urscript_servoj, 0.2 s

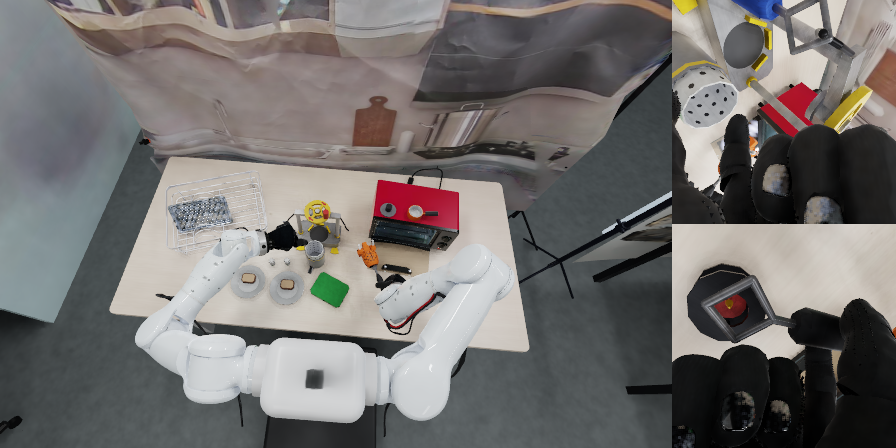R joints 21 -58 -74 -128 113 3 -66, 348 -194 103, 41 69 -60, -29 72 63, 17, tips 0 -141 190, 4 -168 185, -4 -127 90, 6 -125 86, 10 -127 69. L joints 69 -40 -58 -100 98 -37 24, 455 137 180, 26 -8 -96, 47 -86 19, 39, tips -33 134 191, -26 179 185, -11 134 94, -1 132 79, 10 126 67. Camera -47 -36 1305, 46 2 -89, 7 -100 1
servoj([0.3711, -1.0201, -1.2834, -2.2359, 1.9734, 0.0598, -1.1461]) # right
rq_move(205) # right
set_thumb([0.000, -0.141, 0.190]) # right
set_index([0.004, -0.168, 0.185]) # right
set_middle([-0.004, -0.127, 0.090]) # right
set_ring([0.006, -0.125, 0.086]) # right
set_little([0.010, -0.127, 0.069]) # right
servoj([1.2061, -0.7011, -1.0063, -1.7392, 1.7170, -0.6413, 0.4150]) # left
rq_move(145) # left
set_thumb([-0.033, 0.134, 0.191]) # left
set_index([-0.026, 0.179, 0.185]) # left
set_middle([-0.011, 0.134, 0.094]) # left
set_ring([-0.001, 0.132, 0.079]) # left
set_little([0.010, 0.126, 0.067]) # left

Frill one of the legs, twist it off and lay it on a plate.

servoj([0.3715, -1.0389, -1.3167, -2.2357, 1.8871, 0.0620, -1.1075]) # right
rq_move(254) # right
set_thumb([-0.001, -0.140, 0.190]) # right
set_index([0.004, -0.169, 0.185]) # right
set_little([0.010, -0.126, 0.069]) # right
servoj([1.2322, -0.6696, -0.9504, -1.7314, 1.8495, -0.5651, 0.5066]) # left
rq_move(140) # left
set_index([-0.026, 0.178, 0.185]) # left
